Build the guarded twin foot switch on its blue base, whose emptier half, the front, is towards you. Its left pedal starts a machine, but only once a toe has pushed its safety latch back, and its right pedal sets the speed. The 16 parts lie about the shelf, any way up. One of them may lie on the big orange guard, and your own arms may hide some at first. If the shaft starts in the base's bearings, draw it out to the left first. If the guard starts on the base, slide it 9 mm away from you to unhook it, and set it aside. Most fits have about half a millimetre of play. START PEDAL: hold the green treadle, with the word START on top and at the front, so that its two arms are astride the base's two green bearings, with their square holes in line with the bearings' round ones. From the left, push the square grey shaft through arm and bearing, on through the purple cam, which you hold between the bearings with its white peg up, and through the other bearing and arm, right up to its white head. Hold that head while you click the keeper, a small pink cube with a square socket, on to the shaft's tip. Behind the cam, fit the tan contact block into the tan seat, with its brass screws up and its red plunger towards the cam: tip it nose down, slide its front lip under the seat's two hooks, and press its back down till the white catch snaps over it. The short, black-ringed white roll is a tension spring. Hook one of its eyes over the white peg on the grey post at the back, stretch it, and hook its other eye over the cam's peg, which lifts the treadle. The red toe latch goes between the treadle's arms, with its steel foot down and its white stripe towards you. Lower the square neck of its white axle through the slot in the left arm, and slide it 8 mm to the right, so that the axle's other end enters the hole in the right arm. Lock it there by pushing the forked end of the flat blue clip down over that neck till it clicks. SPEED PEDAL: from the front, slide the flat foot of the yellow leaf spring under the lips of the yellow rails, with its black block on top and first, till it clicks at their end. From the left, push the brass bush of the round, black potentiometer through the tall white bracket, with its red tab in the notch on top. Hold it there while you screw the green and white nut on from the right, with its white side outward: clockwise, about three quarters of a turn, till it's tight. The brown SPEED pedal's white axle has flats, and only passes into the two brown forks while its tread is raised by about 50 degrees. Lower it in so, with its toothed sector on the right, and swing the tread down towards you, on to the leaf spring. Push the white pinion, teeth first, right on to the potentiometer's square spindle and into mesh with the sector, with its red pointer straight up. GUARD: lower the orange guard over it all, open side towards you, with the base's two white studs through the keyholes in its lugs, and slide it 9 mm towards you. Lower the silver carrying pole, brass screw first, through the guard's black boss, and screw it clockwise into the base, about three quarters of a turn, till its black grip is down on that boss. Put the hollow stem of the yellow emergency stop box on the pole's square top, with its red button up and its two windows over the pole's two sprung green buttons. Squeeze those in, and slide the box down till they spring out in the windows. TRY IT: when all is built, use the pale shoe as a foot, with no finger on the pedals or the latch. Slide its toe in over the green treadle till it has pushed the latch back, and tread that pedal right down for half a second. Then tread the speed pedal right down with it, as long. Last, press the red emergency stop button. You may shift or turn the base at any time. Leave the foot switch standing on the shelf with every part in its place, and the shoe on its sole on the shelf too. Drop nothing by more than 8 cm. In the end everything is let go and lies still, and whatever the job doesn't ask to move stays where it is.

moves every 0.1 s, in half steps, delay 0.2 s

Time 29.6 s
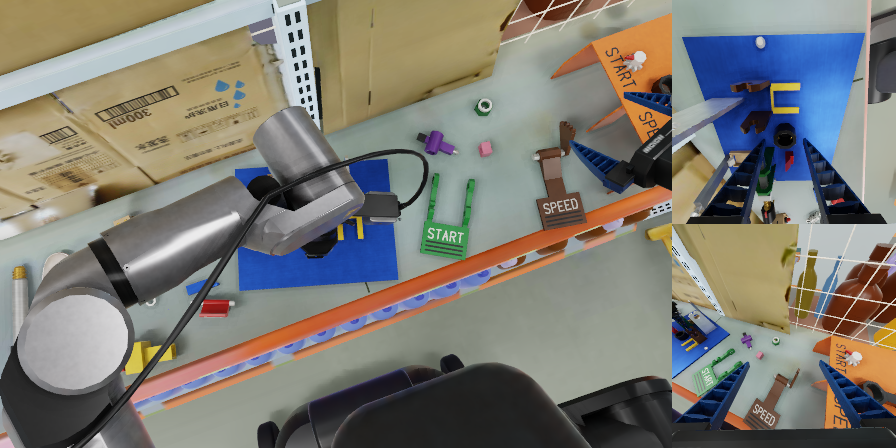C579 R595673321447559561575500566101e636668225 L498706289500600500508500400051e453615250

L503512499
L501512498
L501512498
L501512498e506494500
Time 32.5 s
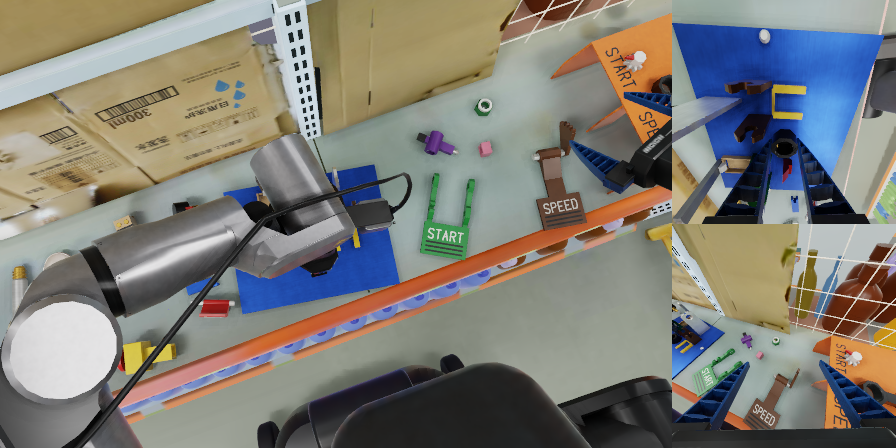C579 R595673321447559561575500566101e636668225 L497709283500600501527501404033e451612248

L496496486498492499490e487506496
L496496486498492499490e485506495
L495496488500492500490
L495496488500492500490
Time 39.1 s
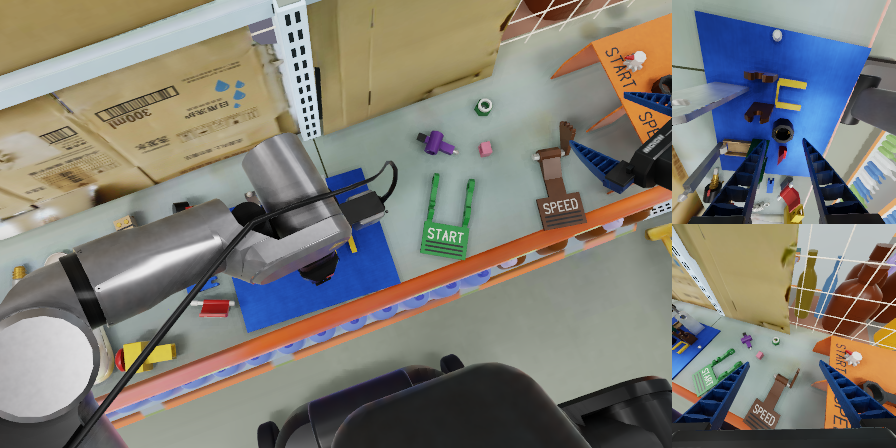C579 R595673321447559561575500566101e636668225 L495704278499600497548498412049e449609246

L504496508
L504496508
L504498508
L502498507
L503498505
L503498505
L501500504
L501500504
L501500504
L501500504
L501500504
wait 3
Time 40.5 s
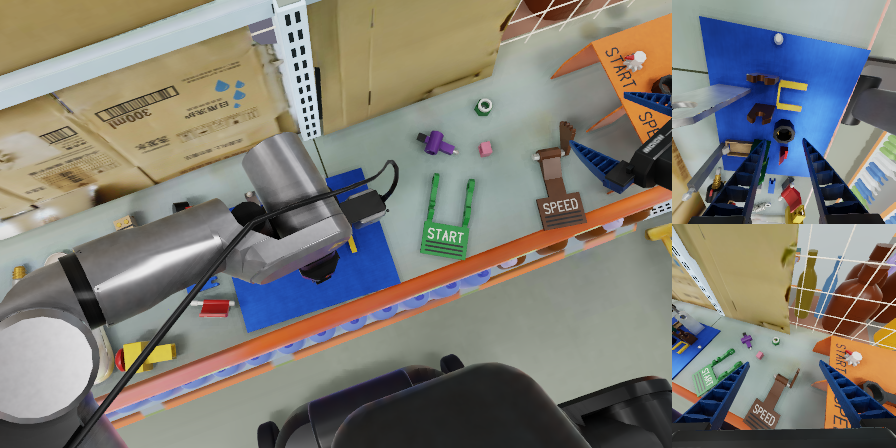C579 R595673321447559561575500566101e636668225 L495703279499600498547499412049e448609246

hold
L497492497500504500500e493496496
L486472483501516498500e474484481
L473450466504528495500e451472462
L462432455506538495500e434462444
L455424444509544497500e430462430
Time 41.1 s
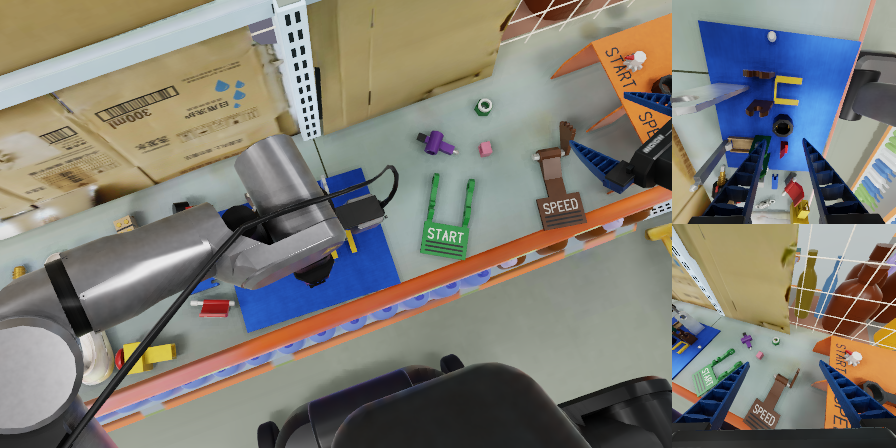C579 R595673321447559561575500566101e636668225 L493700277500600499540499408049e445607243

L452428439511546499500e430464422
L451440441512544502500e440472423
L461456450510534503500e455480436
L477472468505520504500e475488459
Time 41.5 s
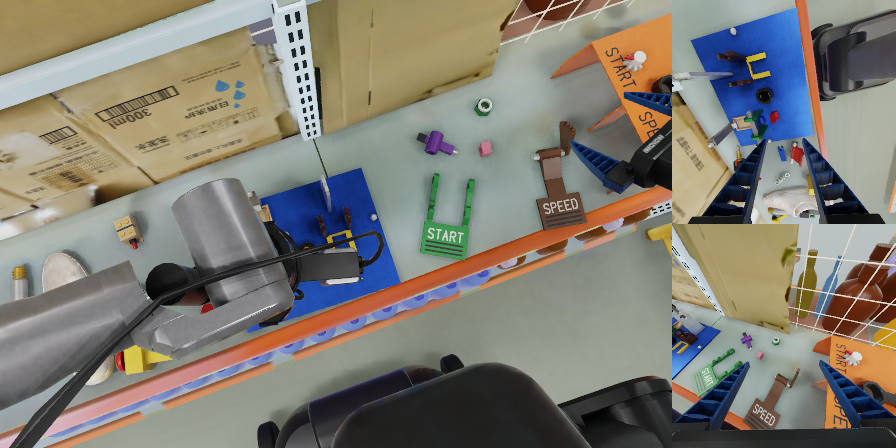C579 R595673321447559561575500566101e636668225 L483684265503600506505506400049e431600229

L492488487501508503500e492496485
L497498495
hold
hold
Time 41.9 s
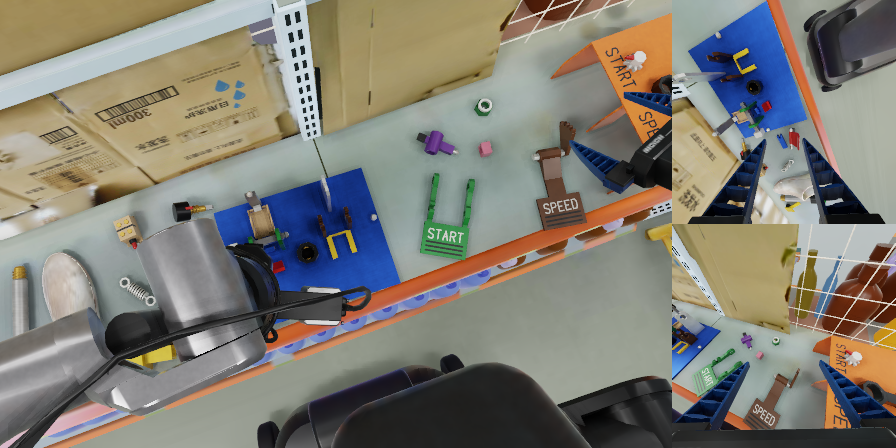C579 R595673321447559561575500566101e636668225 L480681261502600509496509400049e426598222

hold
L498502499e498500499
L496502505500504500500e496502499
L492504512503510499500e495506496
L487508521504512499500e491508495
L481510528504514499500e491510495
L477512533504520499500e489512495
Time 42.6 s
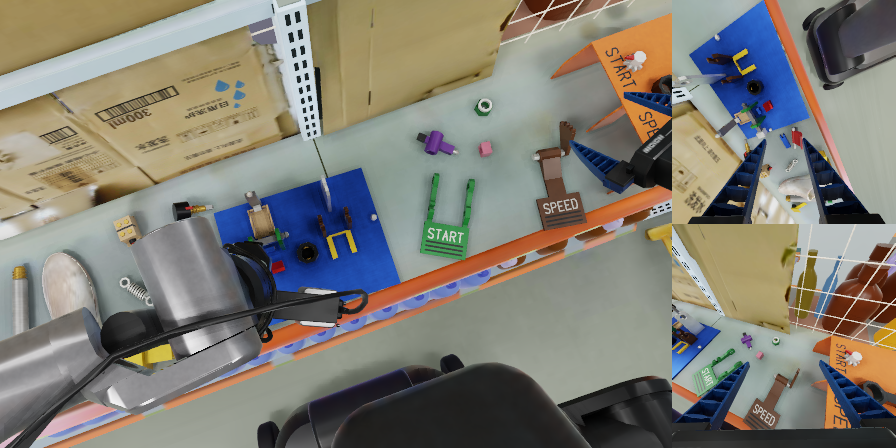C579 R595673321447559561575500566101e636668225 L479681262503599510490510401049e425599222

L470516535504522499500e487514494
L465518537506524502500e485516493
L458520539506526502500e485518493
L454522540507528504500e484518491
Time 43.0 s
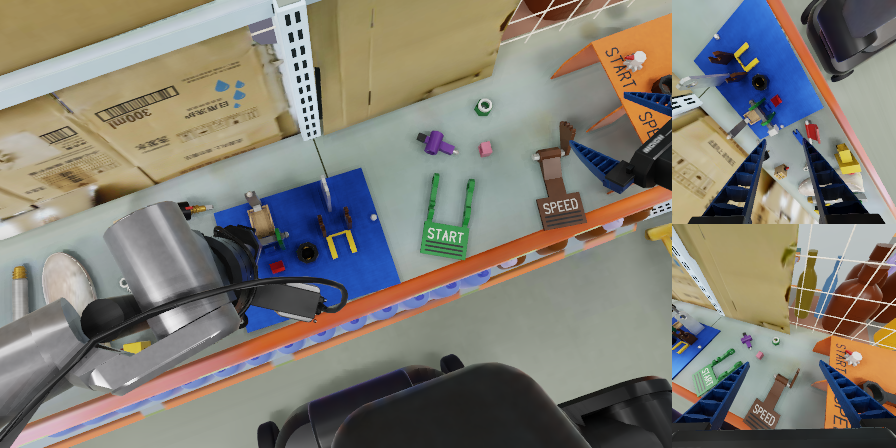C579 R595673321447559561575500566101e636668225 L473684270504599514471514405049e423602220

L446524540506528506500e485518489
L440526538506530506500e485518489
L434528536506530508500e483518486
L432530531507530513500e485520487
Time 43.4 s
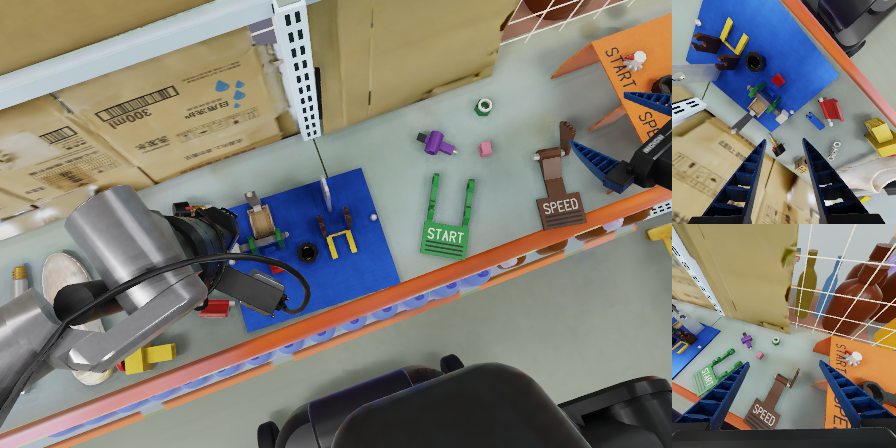C579 R595673321447559561575500566101e636668225 L462688279504598518449518416049e420605218

L429530526507530513500e485518487
L426530521505530512500e486518485
L426530517502528513500e487516488
L429530513502526515500e488516490
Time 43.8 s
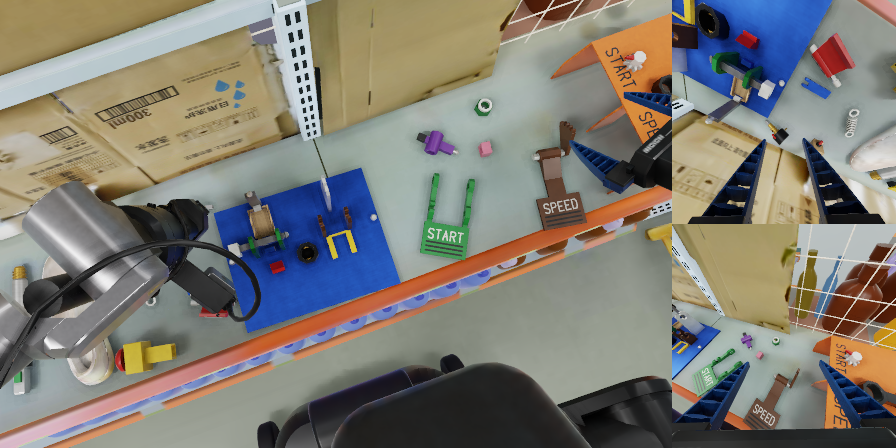C579 R595673321447559561575500566101e636668225 L448694285500598522429516432049e417609215

L432528510500524515500e491514489
L436526505500524515500e491512489
L441522502500522513500e492510487
L450520499499516510500e493510489
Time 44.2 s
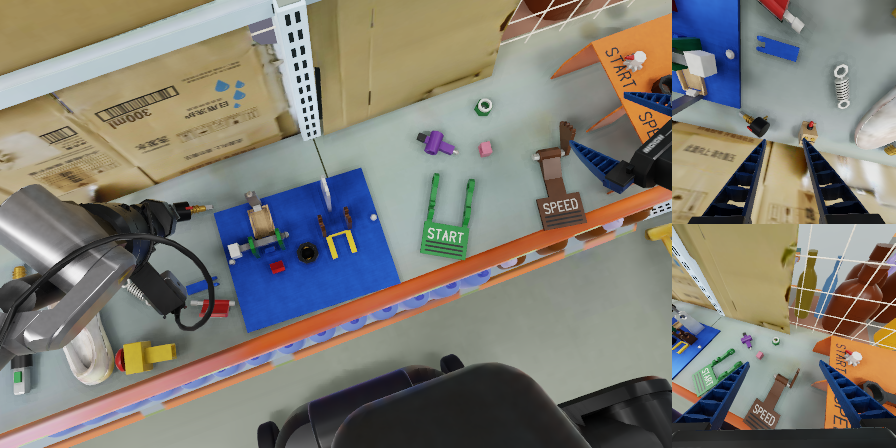C579 R595673321447559561575500566101e636668225 L434699287494597523415507448049e414611213

L459516498500512508500e494508492
L470512497498510506500e495506494
L480508498499506504500e499504497
L492504500e500502500
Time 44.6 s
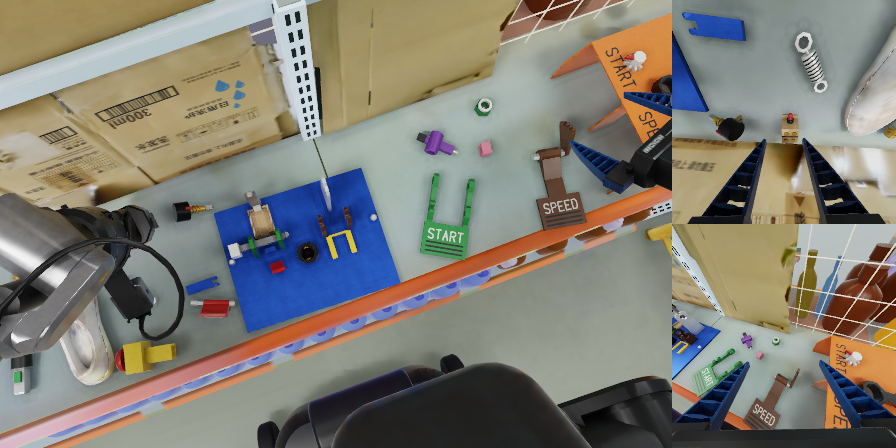C579 R595673321447559561575500566101e636668225 L426702287490597524410502457049e413613211

hold
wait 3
L499508504499500502495
L498516506501500503495
L503512505
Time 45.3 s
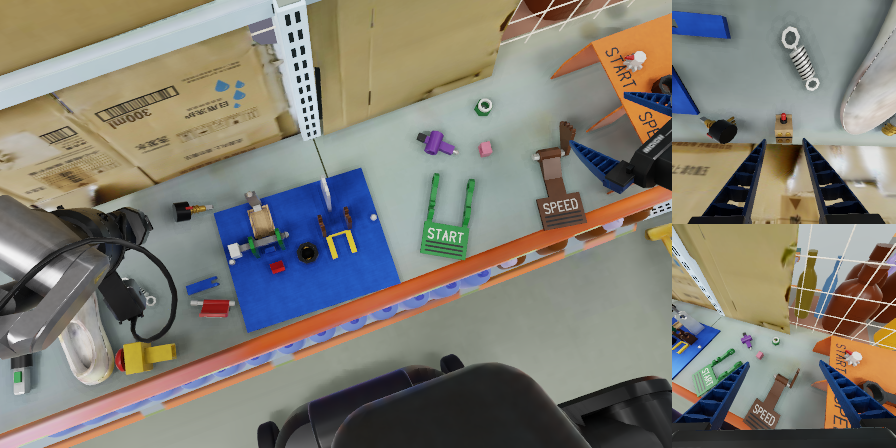C579 R595673321447559561575500566101e636668225 L425703287490597524409501458049e413613211

L501512503
L503514503
L499516502
L501512503
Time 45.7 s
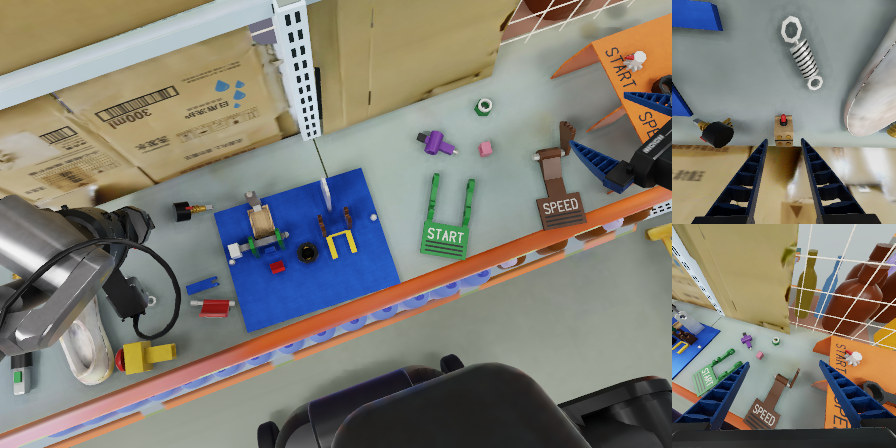C579 R595673321447559561575500566101e636668225 L424706288489596524409500458045e413614212

L501512504
L501512504
L499512502
L499510502
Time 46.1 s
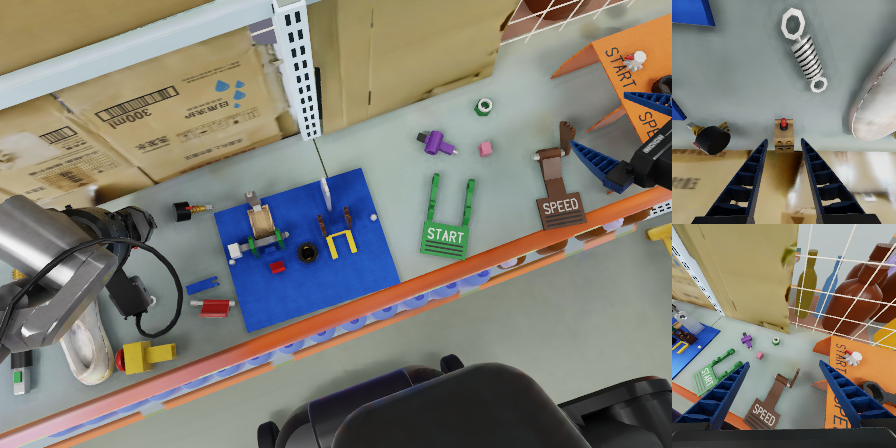C579 R595673321447559561575500566101e636668225 L424708289489596524409500458045e413615213

L501510503
L501508503
L502504501500500500460
L502502501500500500460
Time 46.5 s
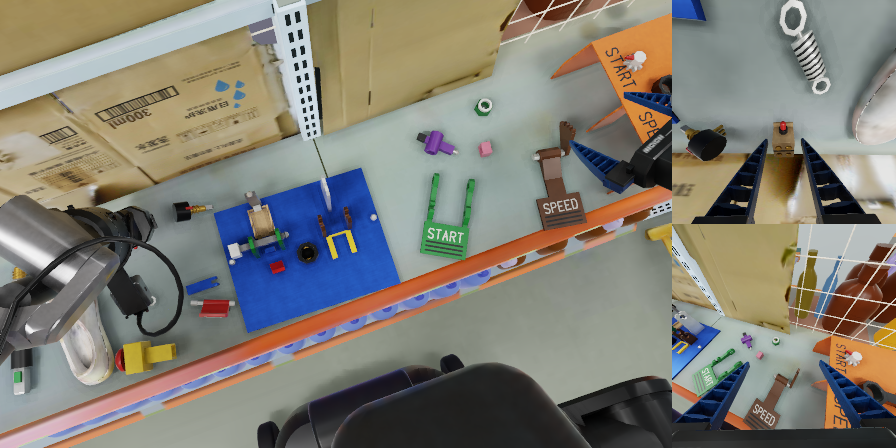C579 R595673321447559561575500566101e636668225 L424709289489596524409500458045e413616214

L502500501500500500470
L502500501498500499476
L502500501498500499475
L502500501500500500475
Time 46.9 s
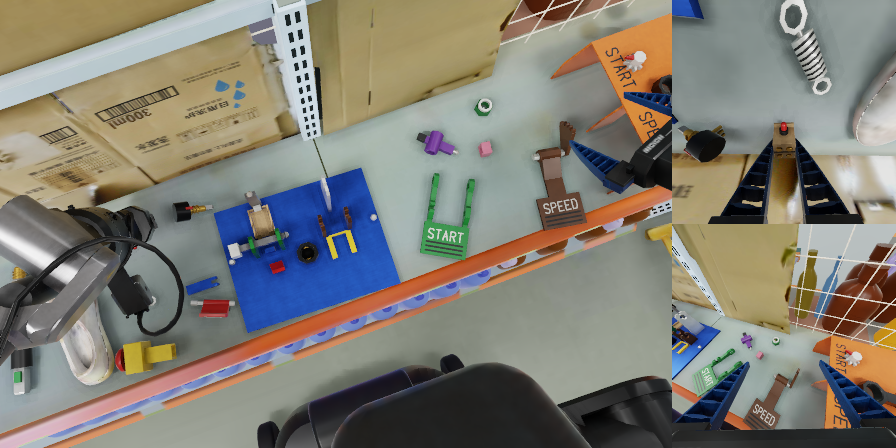C579 R595673321447559561575500566101e636668225 L424710289489596524409500458026e413616214

L503488499
L503476499
L503478503
L503488505
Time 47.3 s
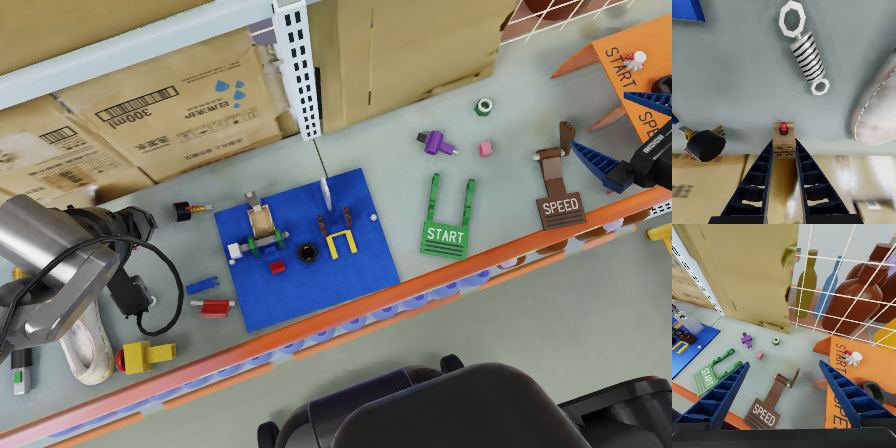C579 R595673321447559561575500566101e636668225 L424709289489596524409500458026e413616214

L504496501
L504496501
L501496503
L501496503
L501496503
L501496503
L501496503
L501496503
L501496503
L502496501
hold
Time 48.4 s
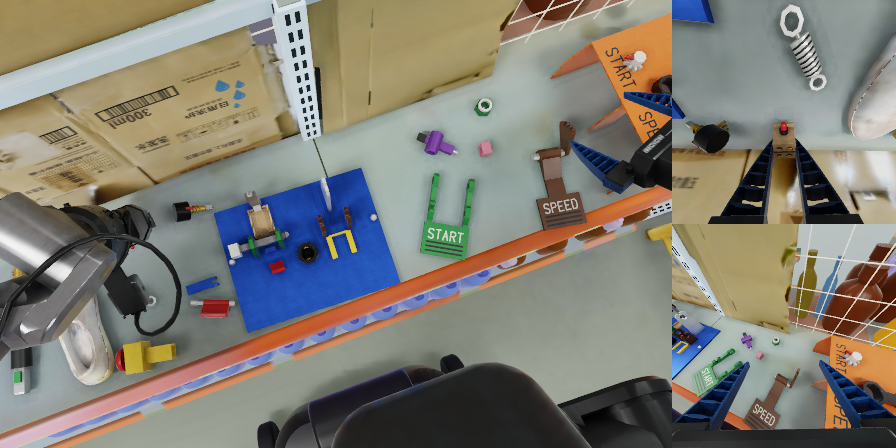C579 R595673321447559561575500566101e636668225 L424707289489596524409500458026e413615213

hold
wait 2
L516480501e502490501
L556432496502502501490e509468499
L592382487505506504490e517442493
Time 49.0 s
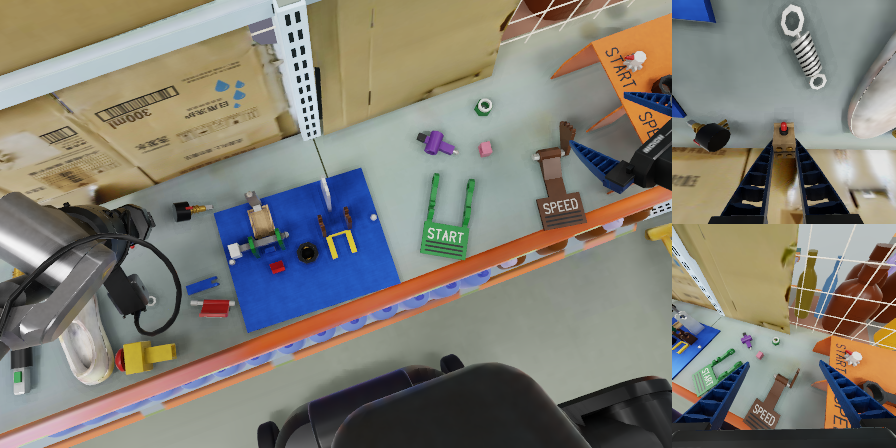C579 R595673321447559561575500566101e636668225 L425706289489597523410500457026e414613213

L599358470505508510490e521430486
L578372457506508514490e522438484
L548416467507506513490e513458485
L519464487503502505490e506482494
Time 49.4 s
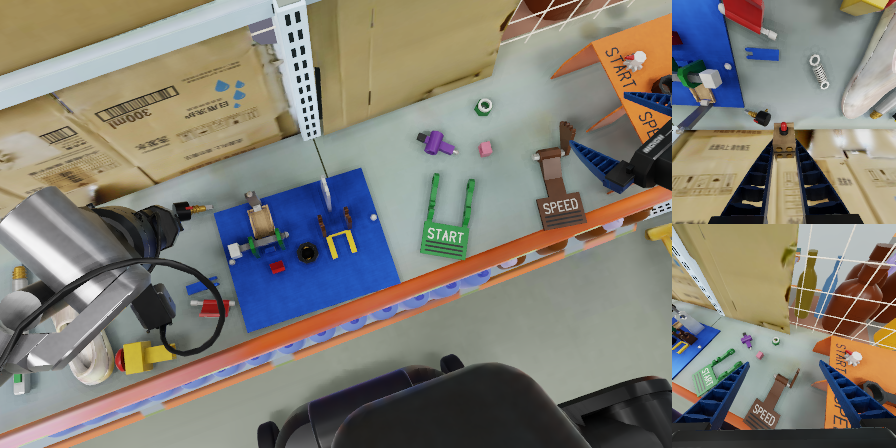C579 R595673321447559561575500566101e636668225 L442681282484595526408495460026e417604212

L503492497
hold
hold
hold
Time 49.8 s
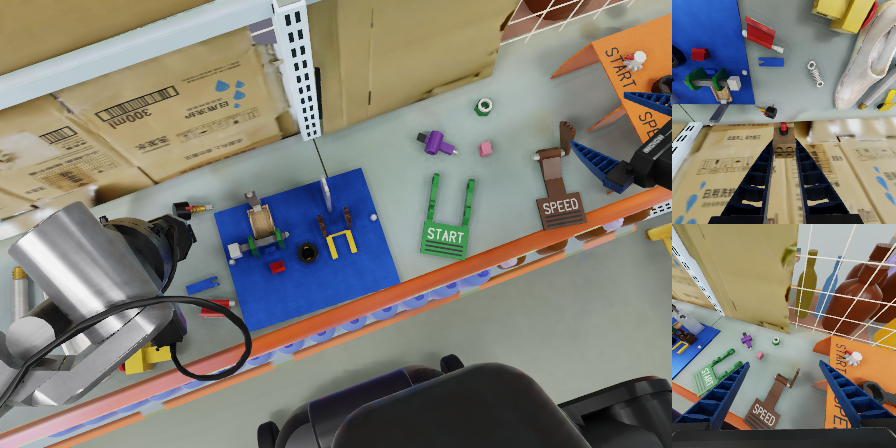C579 R595673321447559561575500566101e636668225 L445676281482594527408494461026e418600211

hold
L508500502501502503490e503500505
L525500506505502504490e509498518
L552502508510504507490e521494534
L572500510514506509490e529492547
L587498509516508509490e538492554
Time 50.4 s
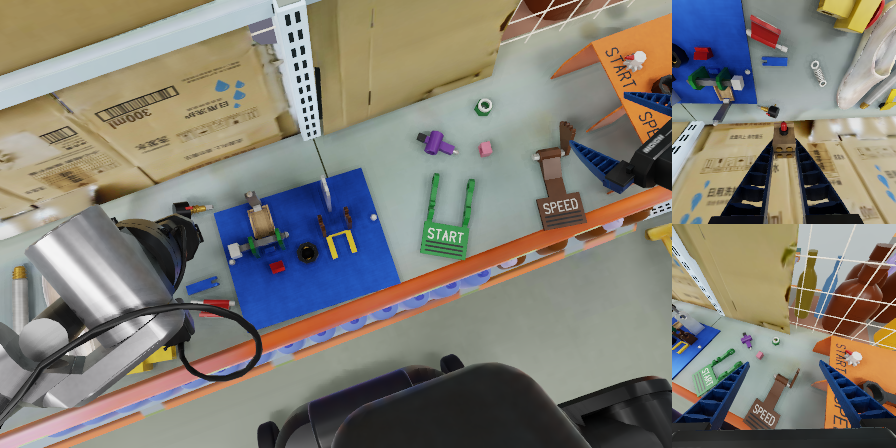C579 R595673321447559561575500566101e636668225 L448677281480593530408493460026e420600213

L590498507519510506490e540492554
L585500502518512503490e538494545
L570498499515508500490e532496537
L545498497508506500490e522496524
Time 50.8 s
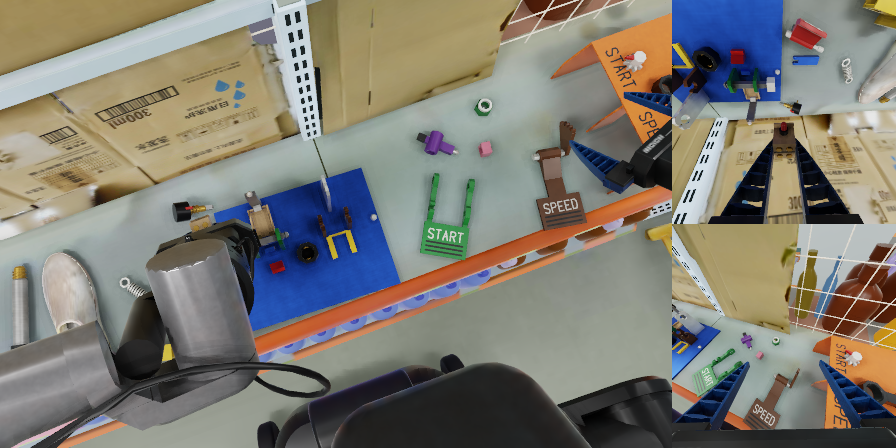C579 R595673321447559561575500566101e636668225 L465677283478588542407494463026e426598222

L519498500e510498509
L506500502
hold
hold
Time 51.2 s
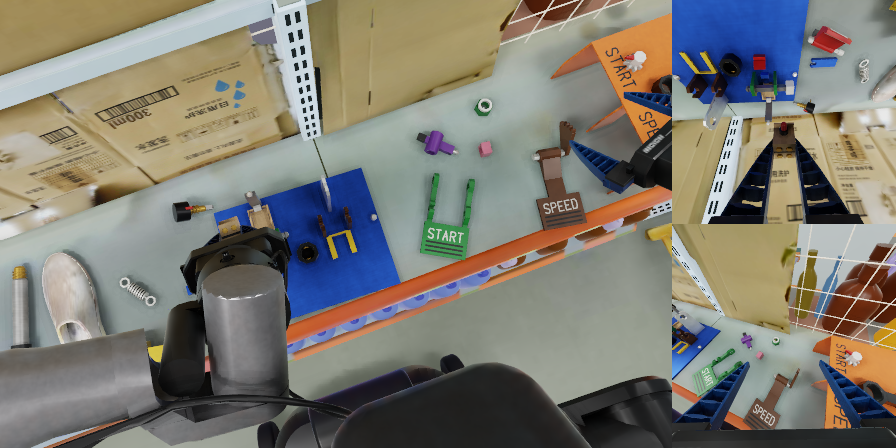C579 R595673321447559561575500566101e636668225 L472676282479586547406495466026e430598227

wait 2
L500508506503500499490e501506504
L502532521504500499490e504520520
L508568534504500499490e512540542
L513590538506502500490e519554552
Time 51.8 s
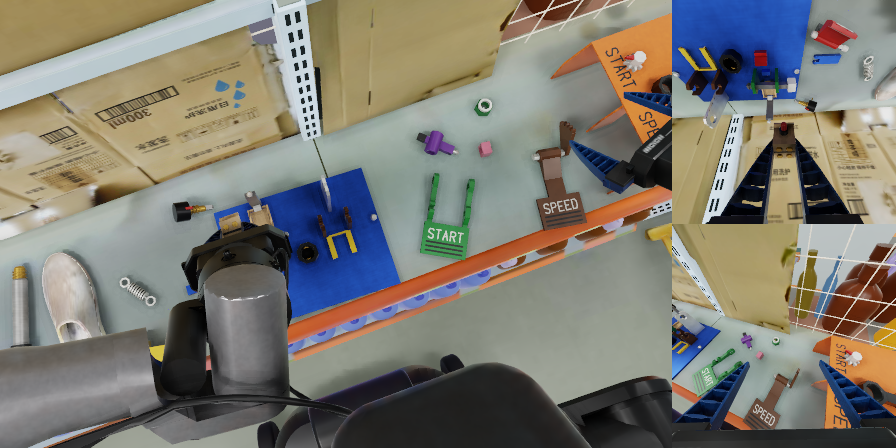C579 R595673321447559561575500566101e636668225 L472677284479585549406496466026e431599228

L518596531505504497490e519558548
L521588519503504497490e517554539
L514560509503504499490e513538527
L506530500e505518510
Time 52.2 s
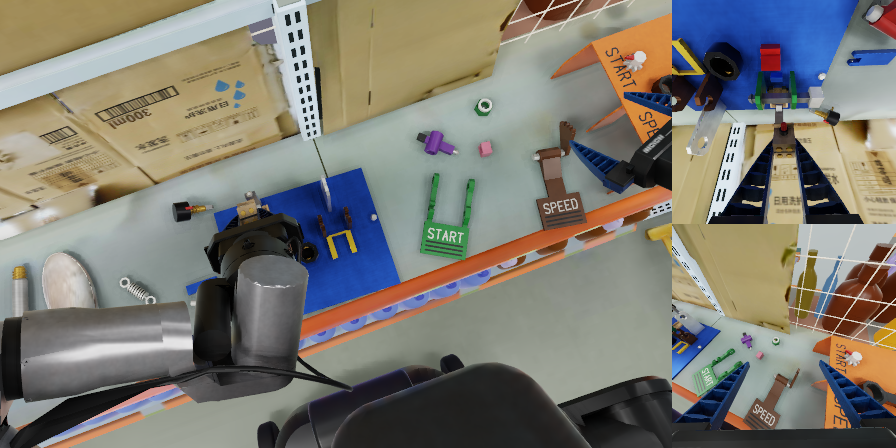C579 R595673321447559561575500566101e636668225 L476693292481582554405499467026e434608236

L501510498
hold
hold
hold
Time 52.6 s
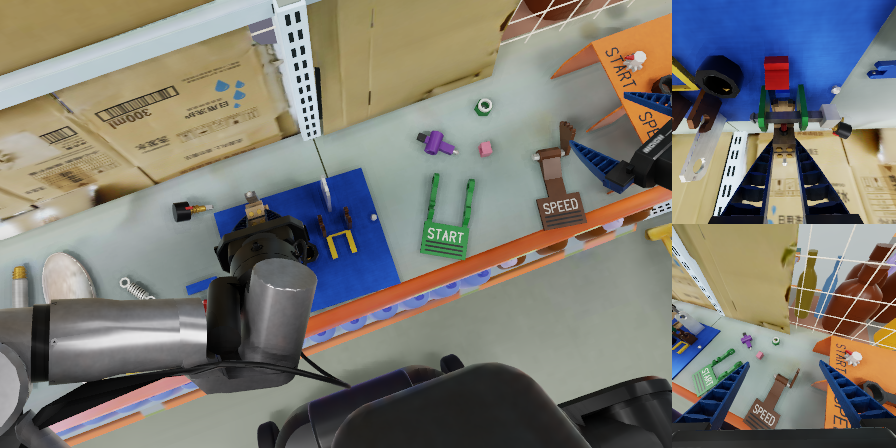C579 R595673321447559561575500566101e636668225 L477699292482581555405500469026e435612239

hold
L500504500
L500508500
L500510500
L500510500e510488503
L500508500e511486504
L499504502
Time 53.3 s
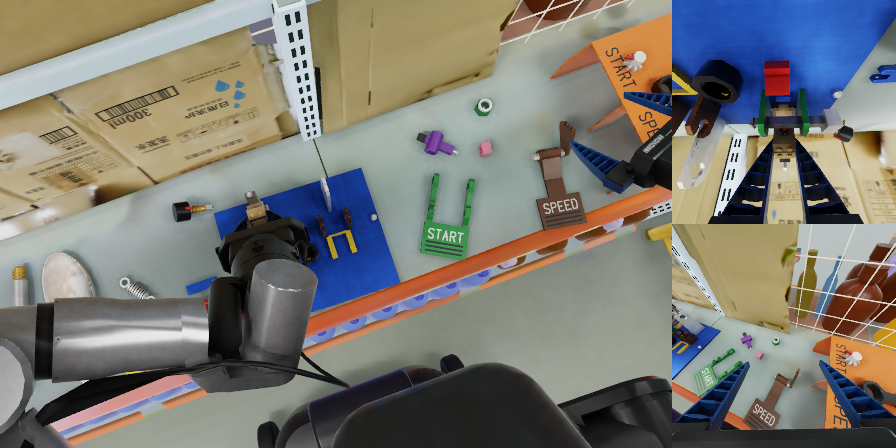C579 R595673321447559561575500566101e636668225 L477701292482582555405500469026e436613240

L499506502
L499508502
L498510499
L500508500
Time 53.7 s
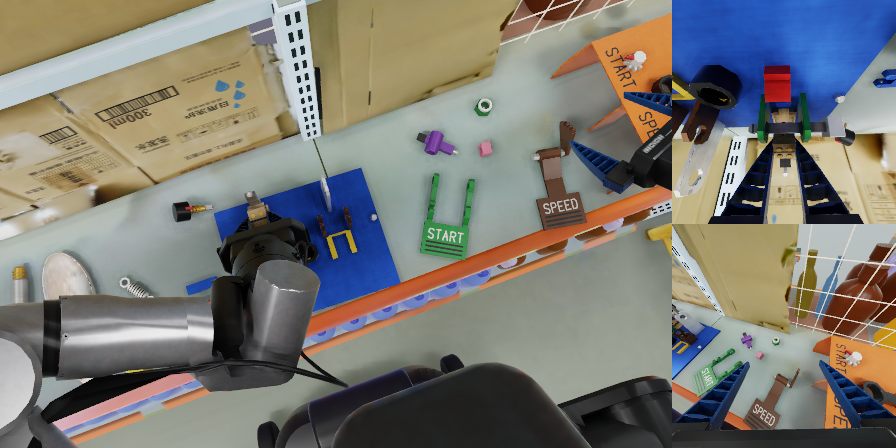C579 R595673321447559561575500566101e636668225 L477702293482581555405500469026e437612240

L500508500
L500504500
hold
hold
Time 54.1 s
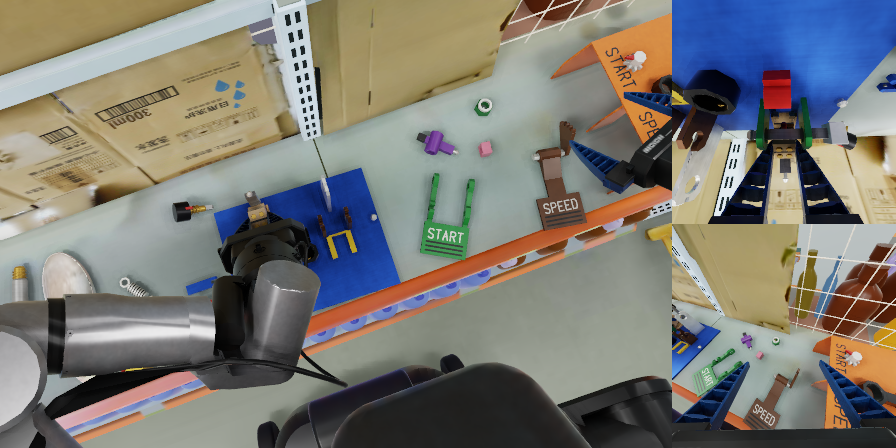C579 R595673321447559561575500566101e636668225 L477704293482581555405500469026e437613241

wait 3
L501506498
L501510498
L499508497
L498508499
L498510499
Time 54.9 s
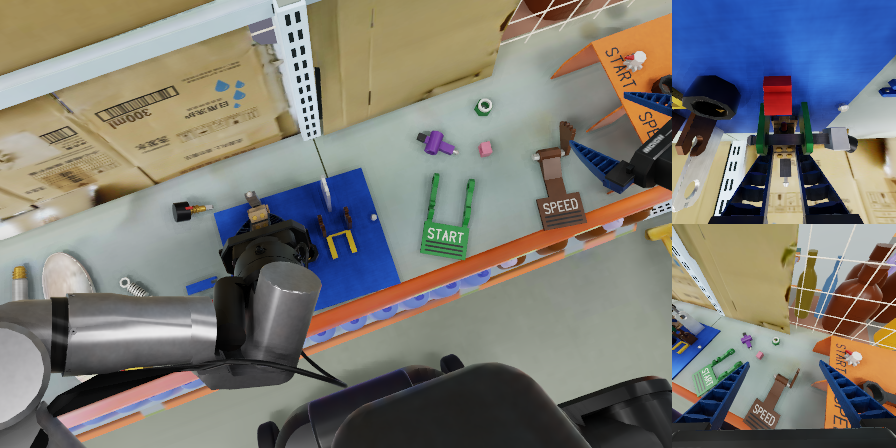C579 R595673321447559561575500566101e636668225 L477705292482581555405500469026e437614241

L498510499
L501506496496498499490
L502504492492498498490
L502502494494500498490
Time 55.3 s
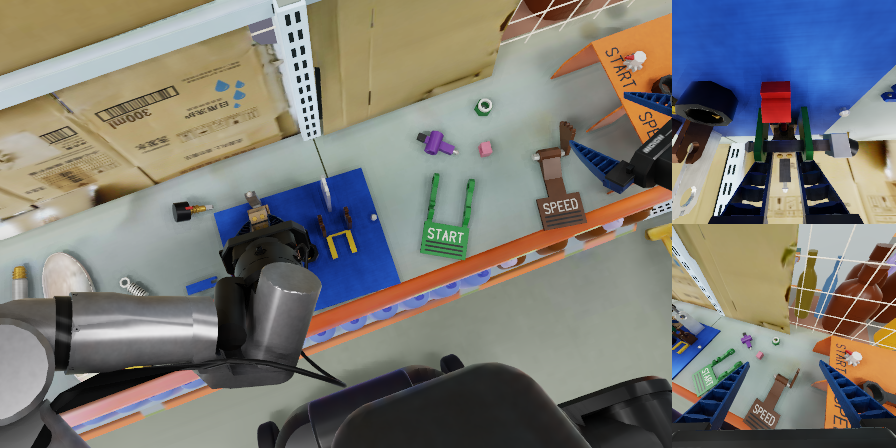C579 R595673321447559561575500566101e636668225 L477706292482582555405500469026e437615241

L501502498490500497490
L501504498483500495490
L501504498481500494490
L500504500481500494490
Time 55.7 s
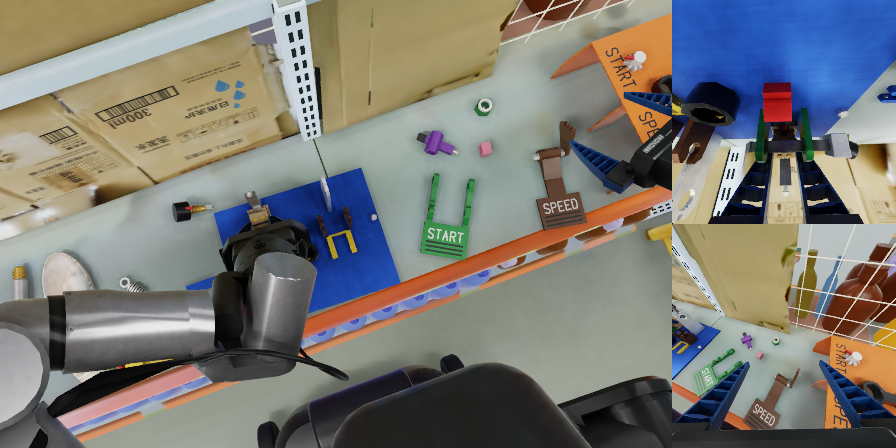C579 R595673321447559561575500566101e636668225 L477707292483585549405500469026e437614241

L500506500480498492490
L498506499478498491490
L500506500478498491490
L500506500477498493490
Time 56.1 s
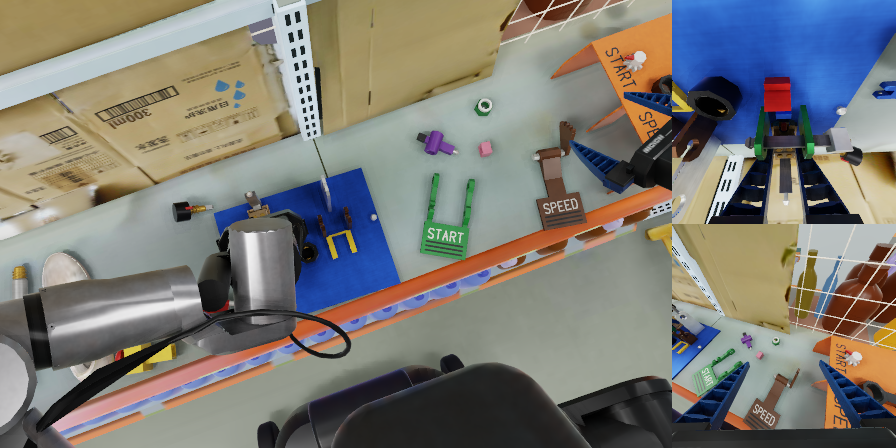C579 R595673321447559561575500566101e636668225 L477708292488593535405500469026e436612240

L500508500483498495490
L501510498489498496490e497518503
L501510498492500498490e495516503
L501510496
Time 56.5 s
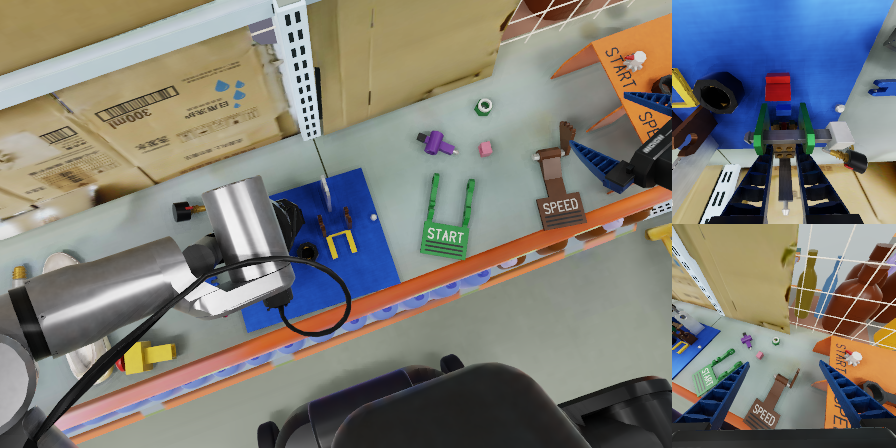C579 R595673321447559561575500566101e636668225 L477708293491597524405499469026e436613240

L501508496
L501508496
L501508496
L501508496
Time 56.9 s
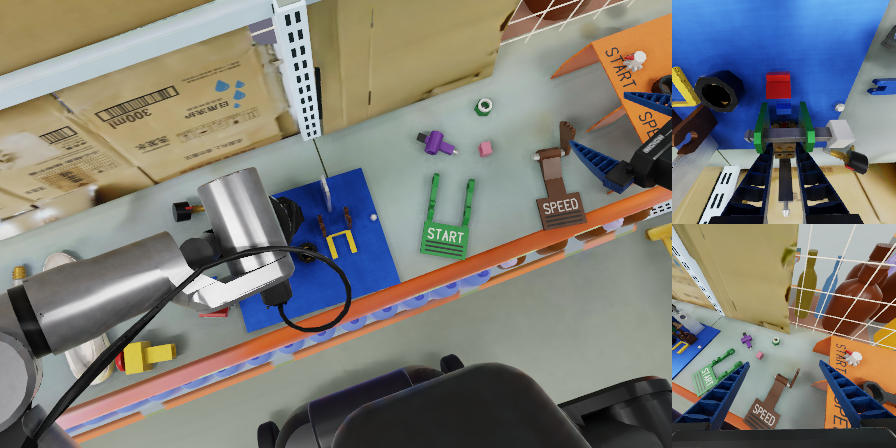C579 R595673321447559561575500566101e636668225 L477708293492597522405500468026e436614240

L501508496
L501508496
L501508496
L501508496
L501508496
L501508496
L501508496
L501508496
L501504498
L500500500
L500500500500500500514
L500500500500500500509
L500500500500500500508
hold
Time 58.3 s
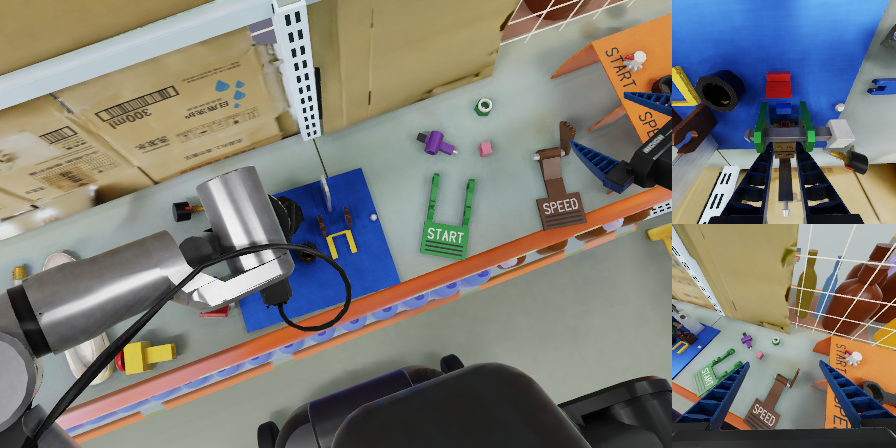C579 R595673321447559561575500566101e636668225 L477708293492597522405500468031e436614240

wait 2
L501490496
L502478494
L501468496
L501466496
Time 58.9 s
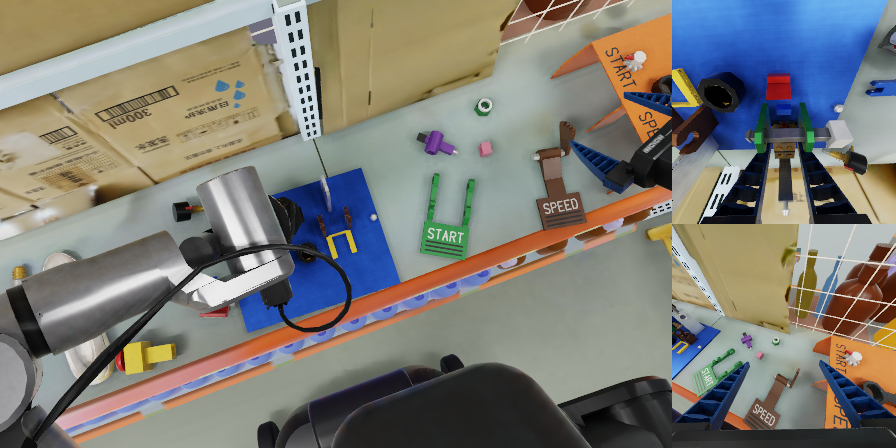C579 R595673321447559561575500566101e636668225 L477707292492597521405500468035e435614240

L502468494
L501480498
L500490500
L500496500
